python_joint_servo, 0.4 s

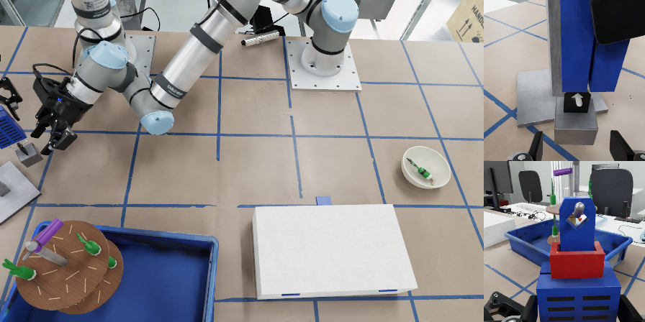R joints 18 -94 133 -79 -25 217, 434 -502 196, 77 57 -28, 59 -80 -1, 76. L joints -146 -146 -75 8 92 -2, 412 -469 88, 50 -67 -54, -80 -60 0, 64. Camera 878 10 813, -50 6 -86, 2 100 6
right.servo_j([0.312, -1.635, 2.317, -1.375, -0.429, 3.791])
right.gripper.move(0.076)
left.servo_j([-2.553, -2.548, -1.313, 0.142, 1.614, -0.040])
left.gripper.move(0.064)

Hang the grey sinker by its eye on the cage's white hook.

right.gripper.move(0.082)
left.servo_j([-2.555, -2.484, -1.400, 0.168, 1.615, -0.042])
